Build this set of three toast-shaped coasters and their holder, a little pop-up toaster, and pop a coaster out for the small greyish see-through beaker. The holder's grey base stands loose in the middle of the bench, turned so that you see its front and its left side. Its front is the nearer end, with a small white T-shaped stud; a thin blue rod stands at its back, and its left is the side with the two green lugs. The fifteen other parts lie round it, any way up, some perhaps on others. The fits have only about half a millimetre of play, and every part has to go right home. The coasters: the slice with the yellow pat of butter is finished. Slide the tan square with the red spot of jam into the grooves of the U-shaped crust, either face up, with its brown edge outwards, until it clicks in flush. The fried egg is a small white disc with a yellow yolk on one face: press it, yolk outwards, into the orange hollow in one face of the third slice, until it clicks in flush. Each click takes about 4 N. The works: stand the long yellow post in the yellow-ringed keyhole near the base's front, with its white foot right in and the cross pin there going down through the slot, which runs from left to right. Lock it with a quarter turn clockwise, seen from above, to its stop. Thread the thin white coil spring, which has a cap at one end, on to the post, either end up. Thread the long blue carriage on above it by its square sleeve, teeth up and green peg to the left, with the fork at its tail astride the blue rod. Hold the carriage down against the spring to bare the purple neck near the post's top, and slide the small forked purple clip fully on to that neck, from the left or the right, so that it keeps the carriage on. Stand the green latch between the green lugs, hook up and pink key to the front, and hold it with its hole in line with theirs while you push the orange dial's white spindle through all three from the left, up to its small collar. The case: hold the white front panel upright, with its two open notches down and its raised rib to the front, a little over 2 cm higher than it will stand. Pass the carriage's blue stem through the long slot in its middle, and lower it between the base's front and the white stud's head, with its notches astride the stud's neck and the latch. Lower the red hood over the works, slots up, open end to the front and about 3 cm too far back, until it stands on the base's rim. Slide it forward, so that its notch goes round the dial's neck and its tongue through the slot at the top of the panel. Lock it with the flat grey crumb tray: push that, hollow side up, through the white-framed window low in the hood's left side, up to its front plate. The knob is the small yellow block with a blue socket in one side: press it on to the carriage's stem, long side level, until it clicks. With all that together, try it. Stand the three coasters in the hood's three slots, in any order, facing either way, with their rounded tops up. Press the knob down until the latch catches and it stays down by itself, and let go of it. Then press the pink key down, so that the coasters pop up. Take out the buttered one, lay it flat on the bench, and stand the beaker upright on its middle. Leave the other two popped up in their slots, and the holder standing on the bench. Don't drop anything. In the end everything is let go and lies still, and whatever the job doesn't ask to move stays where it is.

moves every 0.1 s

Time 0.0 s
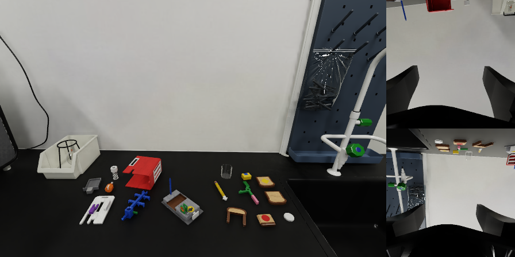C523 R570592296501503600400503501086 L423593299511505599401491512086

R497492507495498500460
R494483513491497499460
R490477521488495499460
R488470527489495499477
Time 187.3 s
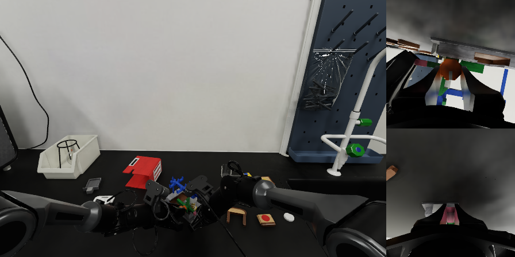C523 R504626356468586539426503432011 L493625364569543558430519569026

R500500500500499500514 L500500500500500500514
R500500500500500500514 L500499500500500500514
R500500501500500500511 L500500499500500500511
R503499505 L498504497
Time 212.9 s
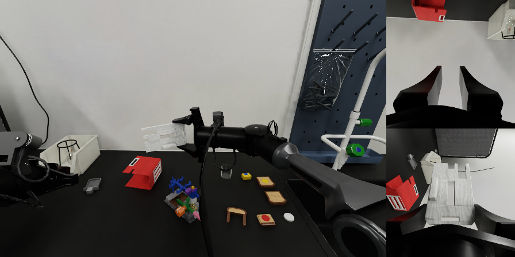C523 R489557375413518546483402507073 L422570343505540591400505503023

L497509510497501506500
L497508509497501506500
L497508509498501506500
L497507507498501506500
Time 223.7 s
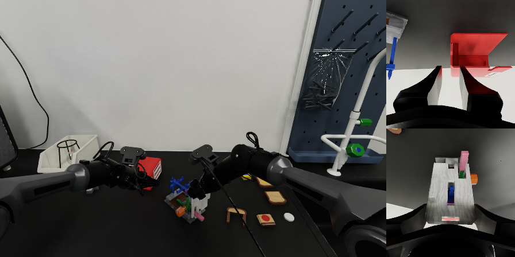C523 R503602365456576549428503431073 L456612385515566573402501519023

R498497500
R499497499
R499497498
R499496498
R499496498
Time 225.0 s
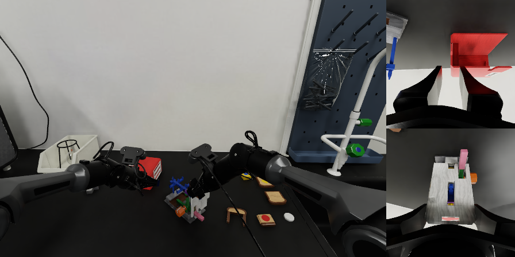C523 R502601365456576548428503431073 L456612385515566573402501519023

R497498503
R496499504
R496502505
R497505504
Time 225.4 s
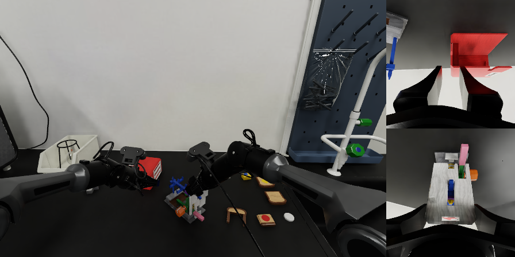C523 R501601366456576549428503430073 L456612385515566573402501519023

R497507503
R498505502
R499503502
R500501502
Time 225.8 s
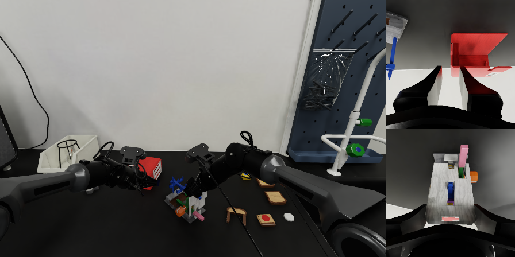C523 R500602367457576548428503430073 L456612385515566573402501519023

hold
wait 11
R500501500
R500502500500499500490
R500503500
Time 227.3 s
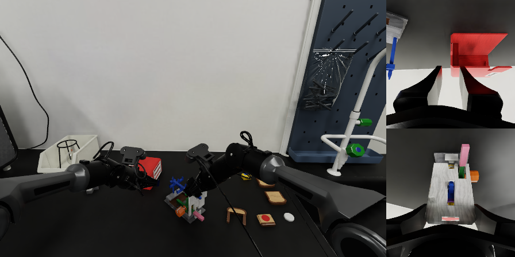C523 R500603367456576548428503430073 L456612385515566573402501519023

R500504500
R501504500
R501505500
R501506499
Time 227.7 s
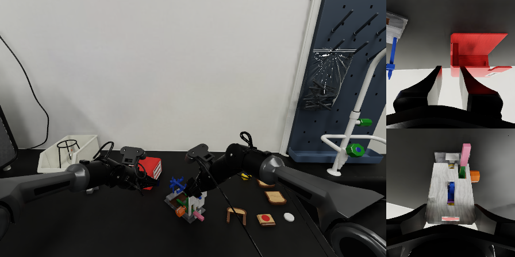C523 R500603367456576549428503430073 L456612385515566573402501519023

R500507499
R501507499
R501507499
R500508498
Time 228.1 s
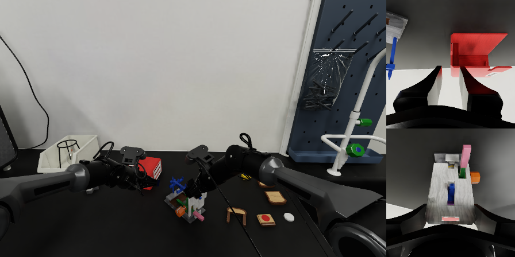C523 R500604367456576549429503430073 L456612385515566573402501519023

R501508499
R501509499
R500510499
R500511499
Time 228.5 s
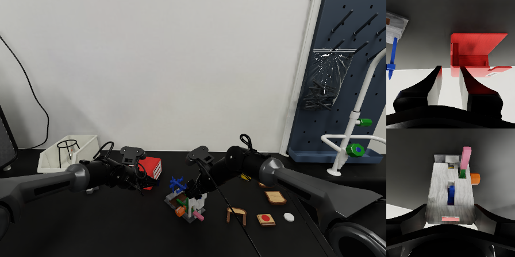C523 R500605367456576549428503430073 L456612385515566573402501519023

R500512499
R500511499
R500511499
R500510499
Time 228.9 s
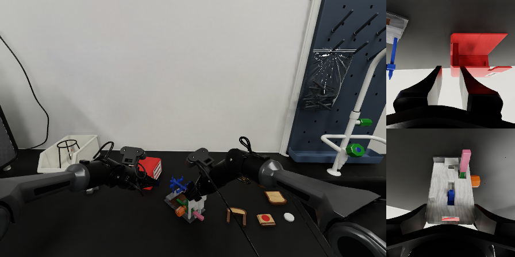C523 R500607367456576548428503430073 L456612385515566573402501519023

R500509499
R500506499
R500505499
R500504499
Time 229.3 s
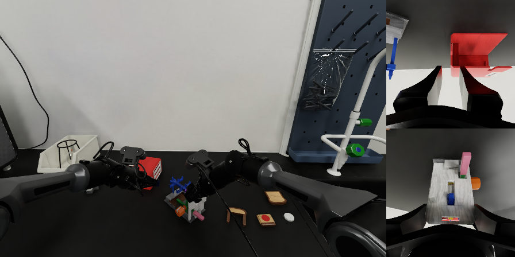C523 R500608367456576548428503430073 L456612385515566573402501519023

R501503499
hold
hold
hold
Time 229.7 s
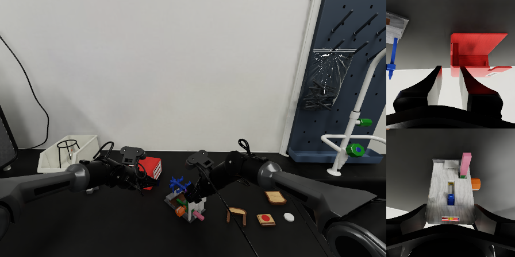C523 R500608367456576548429503430073 L456612385515566573402501519023

hold
hold
hold
hold
R501500500
R502499501
R502499501
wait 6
R501499501499500499514
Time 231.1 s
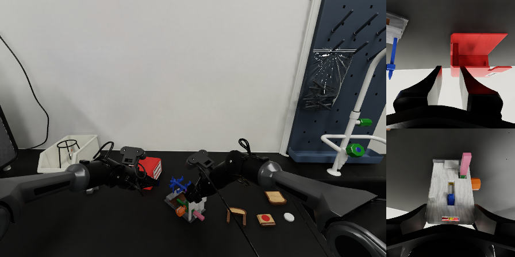C523 R500608368456576548429503430074 L456612385515566573402501519023

R501500500499500499513
R500500500500500499511
R497498500
R496496499
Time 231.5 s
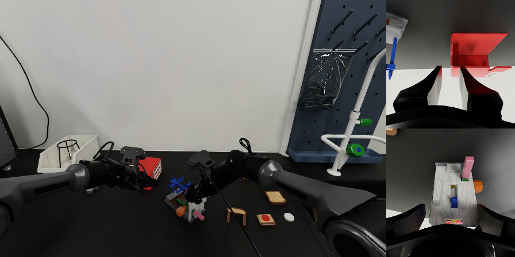C523 R502609368457577547429503430085 L456612385515566573402501519023

R496496499
R496497499
R497497500
R498497500
R499497501
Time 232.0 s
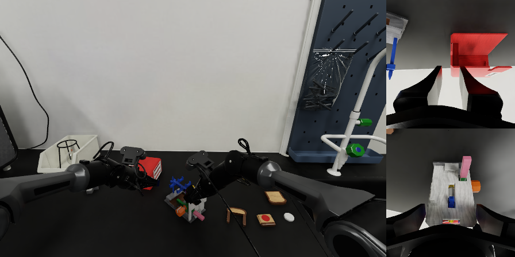C523 R501609367457577547429503429085 L456612385515566573402501519023

R499497501
R500497501
R500498501
R500498501
R500498501
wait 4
R506491494
R512482489
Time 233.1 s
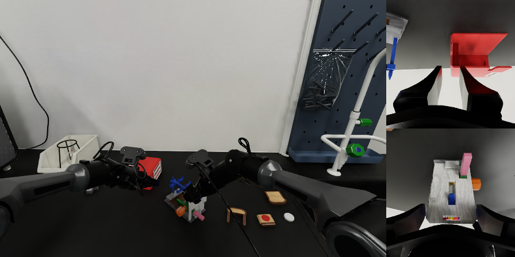C523 R501607367456576548429504430085 L456612385515566573402501519023

R514468485502500501500
R515462483503500502500
R506454480505500502500
R497448478506500503500
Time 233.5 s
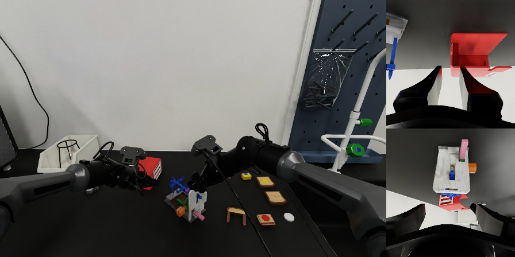C523 R504590363454570554428507431085 L456612385515566573402501519023

R487446476506502504500
R479445475506503505500
R472446475505505506500
R469447476505506507500
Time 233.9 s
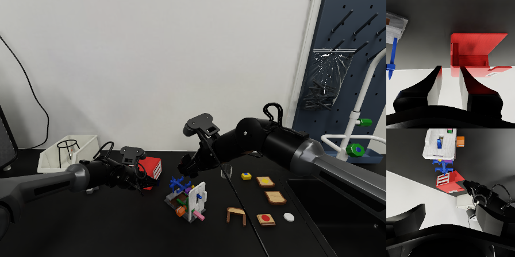C523 R496570355452563562426508434085 L456612385515566573402501519023

R467452477504508508500
R465455478504508509500
R477473488502507506500
R490489497501504502500
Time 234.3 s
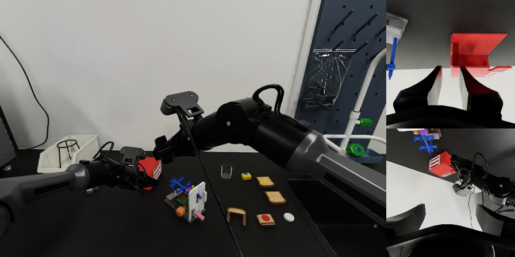C523 R485555347450555567421503439085 L456612385515566573402501519023

R500501504
R501505506
R501505507
R501504507
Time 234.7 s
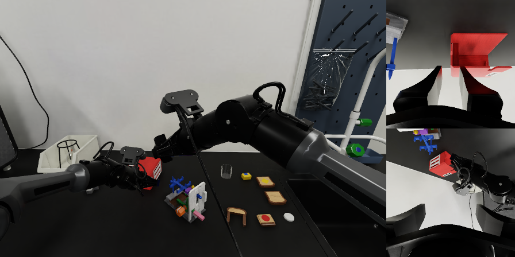C523 R486555347451556567420503440085 L456612385515566573402501519023

R500505507
R500505506
R500504505
R500502503
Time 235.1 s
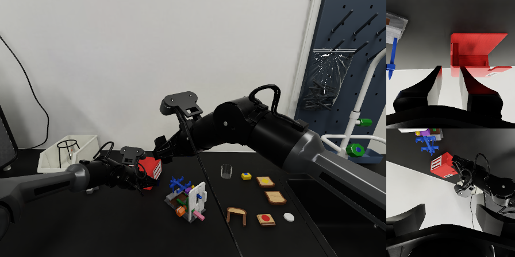C523 R486556348452556567420504440085 L456612385515566573402501519023

hold
hold
hold
hold
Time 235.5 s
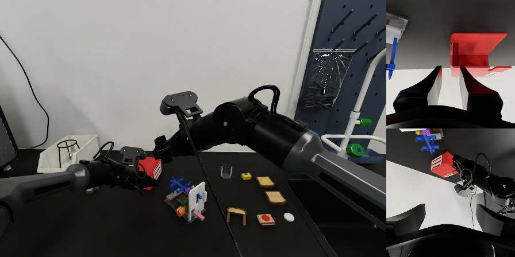C523 R486556349452556568420504440085 L456612385515566573402501519023

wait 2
L501508508
L501515516
L503520523
L504522526
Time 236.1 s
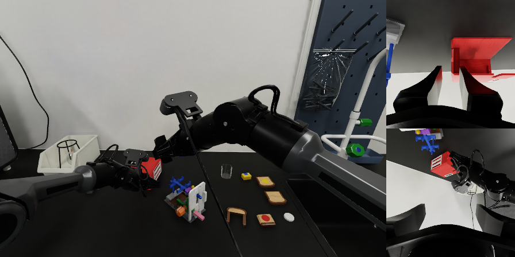C523 R486556349452556568420504440085 L457616387515567573402500520023

L504521526
L504518526
L503511519
L503506515
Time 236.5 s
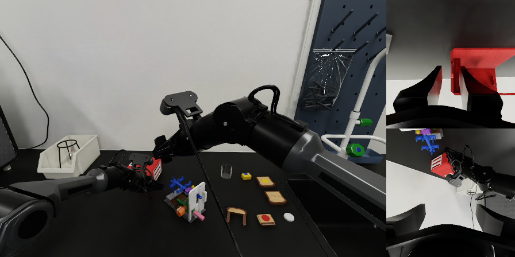C523 R486556349452556568420504440085 L458625394515568572402500520023

L502503513
L502502514
L502504514
L502504513
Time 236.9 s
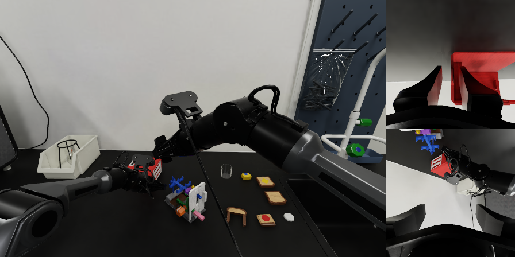C523 R486556349452556568420504440085 L459628398515568572402500520023

L502502512
L502500511
L501499510
L501499509
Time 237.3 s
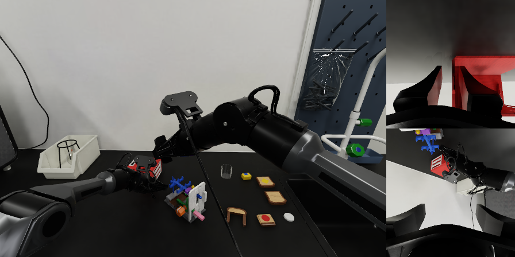C523 R486556349452556568420504440085 L459631401515567572402500520023

L500500509
L500498507
L499496505
L499494503
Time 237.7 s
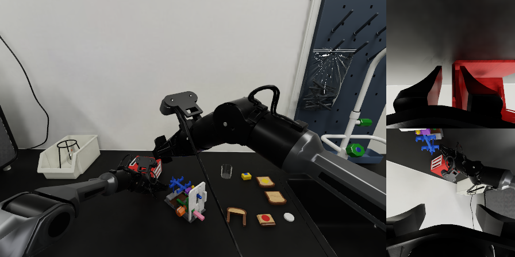C523 R486556349452556568420504440085 L460632402515567572402500520023

L499493503
L499493503
L499493502
L499494502
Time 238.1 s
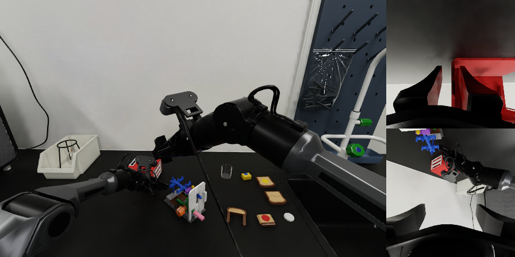C523 R486556349452556568420504440085 L460632402515567573402501520023

L499496501
L500496501
L500497500
L501498500
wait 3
